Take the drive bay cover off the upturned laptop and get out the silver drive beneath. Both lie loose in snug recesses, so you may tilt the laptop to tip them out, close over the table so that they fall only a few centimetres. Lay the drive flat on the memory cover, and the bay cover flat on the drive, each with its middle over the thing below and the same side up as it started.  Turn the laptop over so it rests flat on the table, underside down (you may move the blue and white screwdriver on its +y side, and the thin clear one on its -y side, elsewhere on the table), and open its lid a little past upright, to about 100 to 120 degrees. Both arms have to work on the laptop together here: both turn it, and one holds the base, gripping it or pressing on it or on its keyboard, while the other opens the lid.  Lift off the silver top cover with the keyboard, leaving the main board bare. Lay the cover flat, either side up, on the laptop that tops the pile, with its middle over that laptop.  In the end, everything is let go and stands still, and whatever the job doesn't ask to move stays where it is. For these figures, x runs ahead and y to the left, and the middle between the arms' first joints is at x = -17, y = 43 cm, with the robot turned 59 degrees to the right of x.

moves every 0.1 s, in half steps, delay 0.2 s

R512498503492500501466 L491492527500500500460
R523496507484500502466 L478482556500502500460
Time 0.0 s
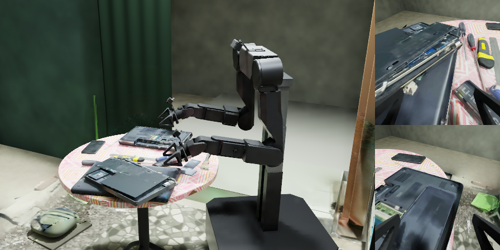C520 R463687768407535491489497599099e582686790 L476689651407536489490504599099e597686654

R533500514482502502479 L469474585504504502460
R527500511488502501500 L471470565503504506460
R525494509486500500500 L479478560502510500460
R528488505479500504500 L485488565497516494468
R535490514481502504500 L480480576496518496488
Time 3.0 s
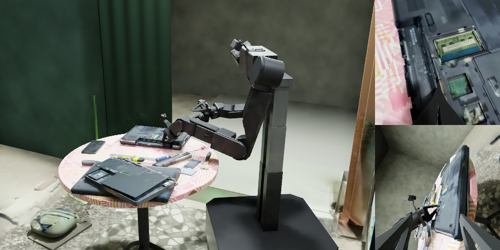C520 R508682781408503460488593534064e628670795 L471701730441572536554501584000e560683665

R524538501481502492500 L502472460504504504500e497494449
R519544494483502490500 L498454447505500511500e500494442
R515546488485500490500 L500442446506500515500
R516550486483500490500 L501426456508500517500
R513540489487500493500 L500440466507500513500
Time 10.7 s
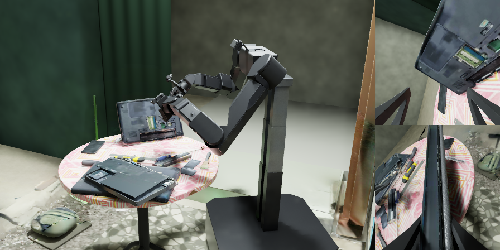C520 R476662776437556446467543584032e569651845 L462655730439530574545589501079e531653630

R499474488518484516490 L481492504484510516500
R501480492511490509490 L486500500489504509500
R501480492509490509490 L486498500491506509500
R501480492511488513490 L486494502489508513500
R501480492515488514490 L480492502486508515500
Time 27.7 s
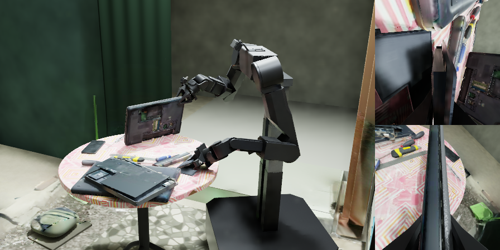C520 R487658758425558467445474579032e558655839 L504701669423550539455414523012e616683657

R503504494 L504506500
R503504494 L504504498
R503504494 L506502499500498498514
R503504494 L506498497498498496506
R503504494 L513494495497500492507
R503504494 L515484494493500489500
R503504494 L515482492491502491500
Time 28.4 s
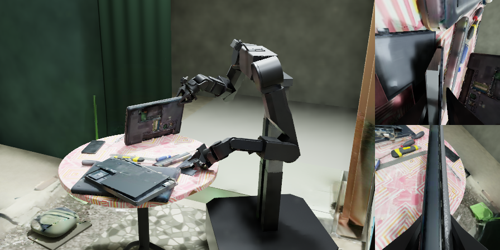C520 R487658758425558467445474579032e558655839 L505701669424553539452415522021e616683657

R503504494 L515482492491504493500
R503504494 L519490488489502491500
R503504494 L521492488491502493500
R503504494 L523494490494504495500
R503504494 L526500487494502495500
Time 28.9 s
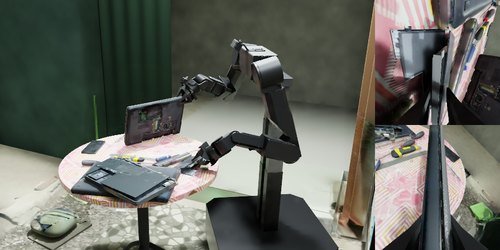C520 R487658758425558467445474579032e558655839 L510700666430562535443422525022e617682654

R503504494 L530506483
R503504494 L530504483
R503504494 L532498479
R503504494 L532490479
R503504494 L528464481498502500509
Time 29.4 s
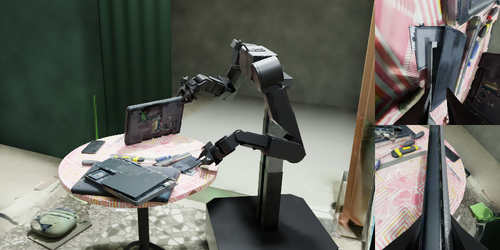C520 R487658758425558467445474579032e558655839 L515700664432564535442423527022e620680652

R503504494 L526440481498502500509
R503504494 L475428503502506502540
R503504494 L428432530508510503540
R503504494 L390426548509514509536e340534471
R503504494 L396434547508514505517
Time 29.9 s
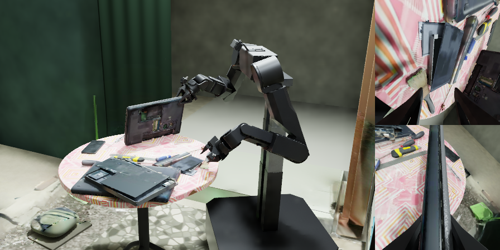C520 R487658758425558467445474579032e558655839 L518691663435566539439425525054e619679647

R503504494 L406448548510516499507
R503504494 L403452544508516499500
R503504494 L403452540504516500500
R503504494 L406452546506520499500
R503504494 L406454546504520498500
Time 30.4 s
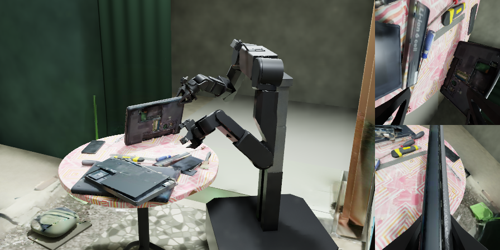C520 R487658758425558467445474579032e558655839 L493674676439559553444421524079e581682642

R503504494 L403454544502518500500e377462507
R503504494 L404456548502522498500e383454507
R503504494 L402458550500522498500
R503504494 L404456550498526498500
R503504494 L404456548496526500500
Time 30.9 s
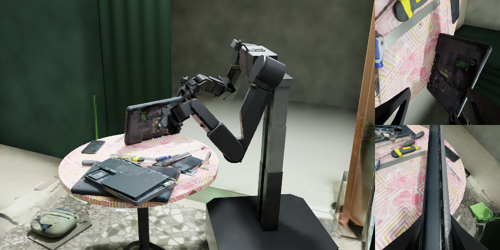C520 R487658758425558467445474579032e558655839 L471660687449556565451419531079e550673641

R503504494 L404460552496526498500
R503504494 L406462554496528496500
R503504494 L415484563492524495500e414416517
R503504494 L426506568490518497500e429426526
R503504494 L447538577490510495500
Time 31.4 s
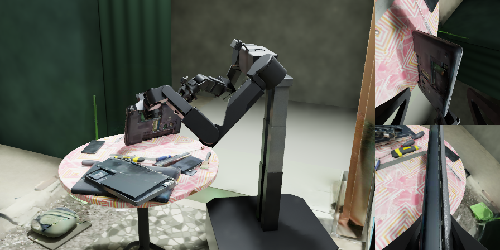C520 R487658758425558467445474579032e558655839 L448647701465556575463418544079e525656644

R503504494 L460554588497502492500
R503504494 L475558580499502492500
R503504494 L484550559
R503504494 L487540525
R503504494 L490532515
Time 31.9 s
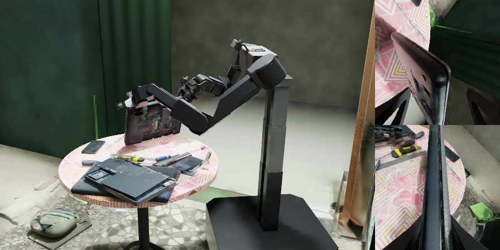C520 R487658758425558467445474579032e558655839 L437652720471558576466419548079e515648655

R503504494 L493520505496498498495
R503504494 L499512508498500498495
R503504494 L502506504498500500492
R503504494 L500508500498500500492
R503504494 L500506500498500500492
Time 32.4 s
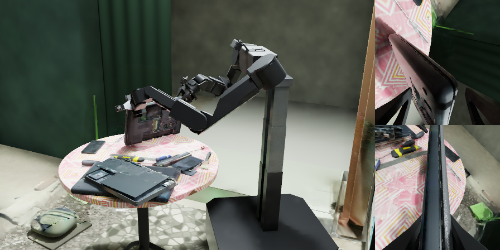C520 R487658758425558467445474579032e558655839 L435656722471559576465420549073e514648658

R503504494 L500506500498500500492
R503504494 L500506500498500500492
R503504494 L500508500498500500492
R502504496 L500506500498500500492
R502504496 L500506500498500500492
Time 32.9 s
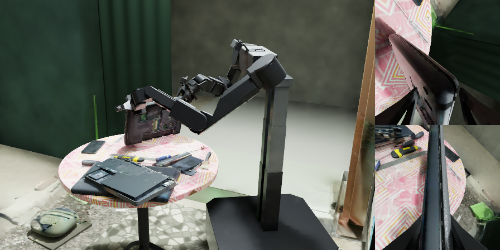C520 R487658758425558467445474580032e558655839 L435656722471559576465420549057e514648658

R502504496 L500508500498500500492
R502504496 L500508500498498498492
R502504496 L502510498498498498492
R502504496 L502510500498500498495
R502504498 L502510500498500498495
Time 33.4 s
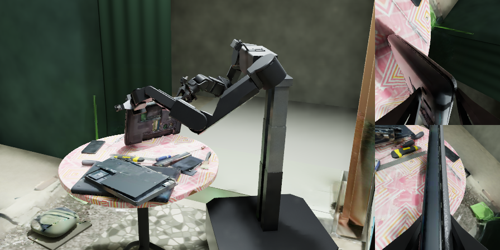C520 R487658758425558467445474580032e558655839 L435656723471558576466420549048e514648658

R502504498 L500510498498498498506
R502504496 L500510498
R502504496 L502510498
R502504498 L502510500
R502504498 L502510500
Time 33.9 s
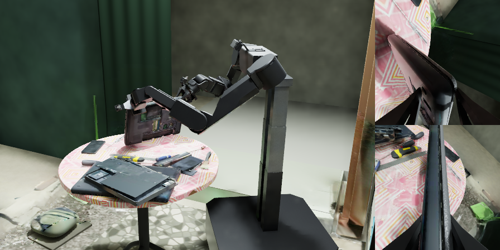C520 R487658758425557467445474580032e558655839 L435656723471558576465420549048e514648658

R502504498 L502510500
R502504496 L502510500
R502504498 L502510498
R502504498 L502510498
R502504498 L502510500
R502504496 L500510500
R502504498 L502510498e499498494
R504498482508500501490 L504512484500500496500
R505492468518500502490 L507514469503502492500
R503490472522490504490 L514518463503494492500
R497492488521482508490 L518522462503486492500
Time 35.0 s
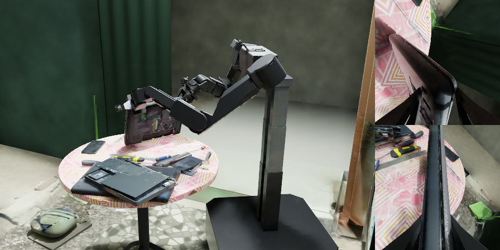C520 R488658756425559470447472580032e557656838 L435656722471558576464420548047e515648657

R502502502523480513490 L532528469502486496506
R505510507522482517490 L537528474500486498500
R509516509522482517490 L541532476500486498500
R511518511520482516490 L540532480500486500506
R510520515522482518490 L544534483500486500500
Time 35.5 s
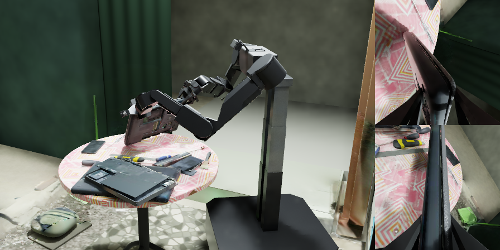C520 R489659754423557471441454566032e554654838 L441659714465558574456420542043e521655653

R510524517522482518490 L546534485500486500500
R510524521520482518490 L546534487500486500506
R510526523520484518490 L545534489500486500500
R511530525520486518490 L545536491500484500506
R511532527518484520490 L543538493500484500500
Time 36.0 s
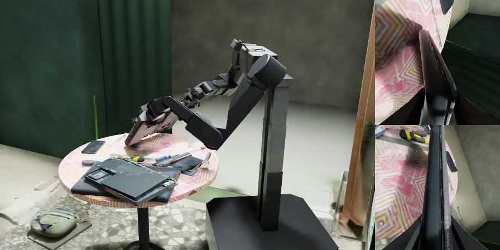C520 R492664757419549466441435547032e560647846 L450666711456558568452421537038e532666654

R509536531518484520490 L544540499502484500506
R506536533518484520490 L544542503502484502500
R506538535516486520490 L544540507507484511506
R504540537518486522490 L543542509512484517500
R502540534518486524490 L543546509514484520506
